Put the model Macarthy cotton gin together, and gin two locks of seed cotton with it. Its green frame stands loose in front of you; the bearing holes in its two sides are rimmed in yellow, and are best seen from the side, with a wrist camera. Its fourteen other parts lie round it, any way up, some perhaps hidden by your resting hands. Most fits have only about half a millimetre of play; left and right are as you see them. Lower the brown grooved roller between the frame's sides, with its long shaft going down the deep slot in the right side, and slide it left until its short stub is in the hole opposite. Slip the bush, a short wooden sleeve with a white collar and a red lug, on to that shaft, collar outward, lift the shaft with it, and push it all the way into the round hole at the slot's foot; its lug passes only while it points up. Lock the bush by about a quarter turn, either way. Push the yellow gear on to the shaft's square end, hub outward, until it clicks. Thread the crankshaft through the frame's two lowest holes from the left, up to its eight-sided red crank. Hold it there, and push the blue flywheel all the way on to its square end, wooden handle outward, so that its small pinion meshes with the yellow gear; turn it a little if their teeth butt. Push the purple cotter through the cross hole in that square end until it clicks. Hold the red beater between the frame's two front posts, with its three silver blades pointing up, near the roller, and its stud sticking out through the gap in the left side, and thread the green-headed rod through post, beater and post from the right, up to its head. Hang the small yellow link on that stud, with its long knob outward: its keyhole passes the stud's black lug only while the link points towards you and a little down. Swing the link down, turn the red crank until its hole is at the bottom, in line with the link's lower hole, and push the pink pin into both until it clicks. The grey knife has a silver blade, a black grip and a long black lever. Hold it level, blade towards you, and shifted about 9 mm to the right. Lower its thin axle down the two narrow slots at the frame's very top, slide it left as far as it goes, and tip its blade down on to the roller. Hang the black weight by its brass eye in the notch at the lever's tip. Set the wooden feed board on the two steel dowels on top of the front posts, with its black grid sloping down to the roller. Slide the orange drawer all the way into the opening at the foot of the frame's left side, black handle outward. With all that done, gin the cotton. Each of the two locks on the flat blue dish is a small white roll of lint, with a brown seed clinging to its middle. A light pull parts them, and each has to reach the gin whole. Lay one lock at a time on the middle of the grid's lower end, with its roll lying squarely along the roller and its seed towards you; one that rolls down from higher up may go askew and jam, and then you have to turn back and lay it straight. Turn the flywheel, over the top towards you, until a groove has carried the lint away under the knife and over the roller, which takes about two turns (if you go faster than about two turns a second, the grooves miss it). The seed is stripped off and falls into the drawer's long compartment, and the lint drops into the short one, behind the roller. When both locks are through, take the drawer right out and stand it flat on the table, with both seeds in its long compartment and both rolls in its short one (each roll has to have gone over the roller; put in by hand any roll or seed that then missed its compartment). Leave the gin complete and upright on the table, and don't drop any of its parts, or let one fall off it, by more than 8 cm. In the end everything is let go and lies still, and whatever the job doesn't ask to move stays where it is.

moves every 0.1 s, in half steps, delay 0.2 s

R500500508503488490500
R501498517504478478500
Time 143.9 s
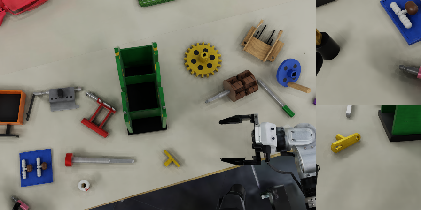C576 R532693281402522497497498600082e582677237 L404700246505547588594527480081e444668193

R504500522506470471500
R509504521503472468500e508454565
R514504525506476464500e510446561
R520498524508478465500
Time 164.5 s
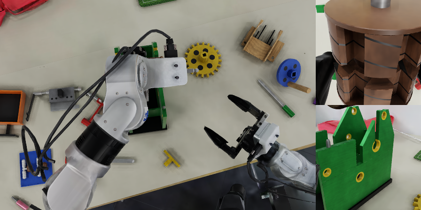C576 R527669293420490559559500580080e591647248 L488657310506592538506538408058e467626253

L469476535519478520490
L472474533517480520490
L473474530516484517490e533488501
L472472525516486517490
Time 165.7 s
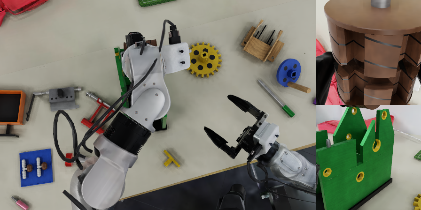C576 R526669293420491559559500580080e591647248 L484658318485587548511549414058e476626255

L486484506505494504490
L488486505505496504490
L491486504505498504490
L498492501
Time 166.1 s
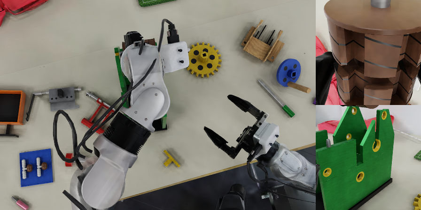C576 R526669293420491559559500580080e591647248 L483657319483586548512551415058e476626255

L499496502
hold
hold
L500508500
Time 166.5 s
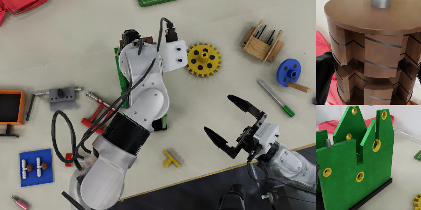C576 R526669293420491559559500580080e591647248 L483656319482585550512552415058e476625255

L500520500
L500528500498500501490
L500534500
L500528500
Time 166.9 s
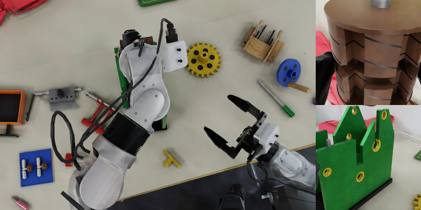C576 R526669293420491559559500580080e591647248 L483658319482585550511552416058e476626255

L500526500
L504524499
L504524499
L505524497
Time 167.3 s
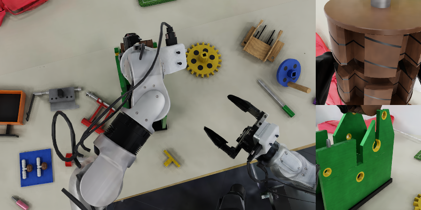C576 R526669293420491559559500580080e591647248 L483661319481585550512552416058e475628256

L503524497
L502522499
L501522498
L501516498
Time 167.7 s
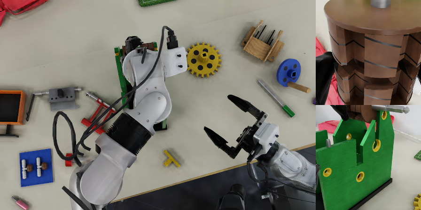C576 R526669293420491559559500580081e591647248 L483664319481585550511552415058e475629256

L503512497
L501506498
L501506498
L501506498
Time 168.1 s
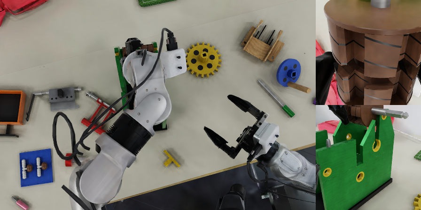C576 R526669293420491559559500580081e591647248 L483666319481585550511552415058e475630257

L501506498
L502504499
L502504499
hold
hold
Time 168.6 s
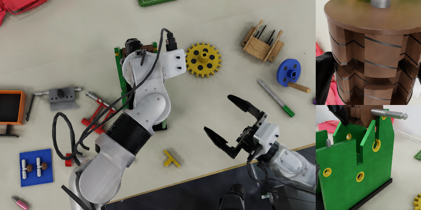C576 R526669293420491559559500580081e591647248 L483666319481585549511552415058e475630257

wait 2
L499504502
L498508506
L498512506
L501514504
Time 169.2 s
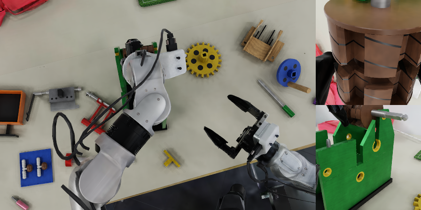C576 R526669293420491559559500580081e591647248 L483667319481585549512552415058e475631257

L502514501
L502514501
L502508501
hold
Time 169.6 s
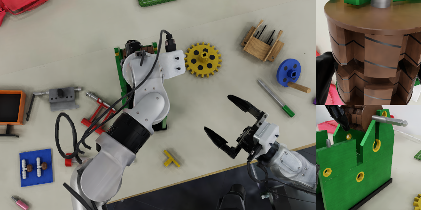C576 R526669293420491559559500580081e591647248 L483670320482585549512551415058e475632257

hold
hold
L502512501
L500526500
L500532500
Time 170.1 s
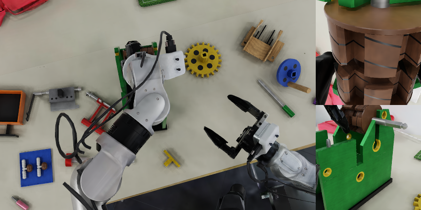C576 R526669293420491559559500580081e591647248 L483671320482585549512551415058e474633257

L502528501
L500520500
L500516500
L500516500
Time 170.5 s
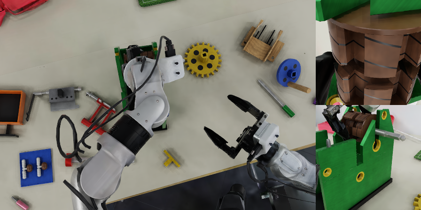C576 R526669293420491559559500580081e591647248 L483676320482585549512551415058e474635258

L500516500
L500512500
L500512500
L500514500
